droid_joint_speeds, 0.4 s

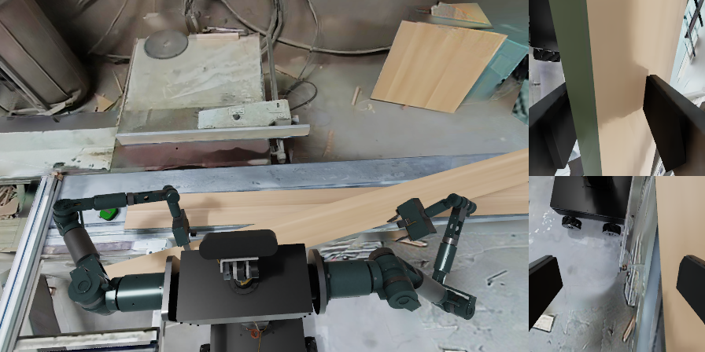R joints -119 41 145 -98 80 123 -115, 239 -624 95, -8 42 -91, 99 17 -1, 80. L joints 9 53 21 -106 -114 74 17, 225 264 59, -60 -13 -79, -77 -17 62, 36. Camera -120 -41 1328, 47 -3 -88, -6 -100 0

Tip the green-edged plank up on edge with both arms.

[0.00, 0.00, 0.00, 0.00, 0.00, 0.00, 0.00, 0.00, 0.04, -0.01, -0.06, 0.00, 0.03, 0.03, -0.02, 1.00]
